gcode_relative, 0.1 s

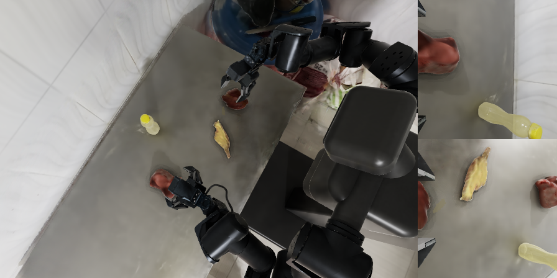R 396 -116 122, 17 55 -82, 96 -27 2, 70. L 407 263 110, 76 -1 -65, -1 -100 1, 107. Camera 282 245 1055, 10 -18 -98, -86 -50 0

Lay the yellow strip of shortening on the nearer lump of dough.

T1 G91 G1 X-4.6 Y13.9 Z-3.9 A-1.4 B0.4 C3.7 S68.8
T2 G91 G1 X3.6 Y4.2 Z-3.4 A0.3 B1.6 C0.5 S106.6
